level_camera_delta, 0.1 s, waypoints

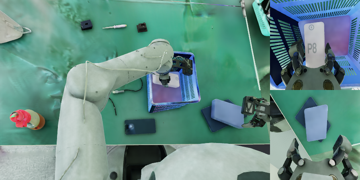R 555 739 109, -31 95 11, 32 0 95, 120. L 231 803 280, 36 93 -2, -5 0 -100, 71. Camera 853, 9 96 26, 100 -10 0

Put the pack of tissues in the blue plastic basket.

R500500500500500500501 L494514498500500501459
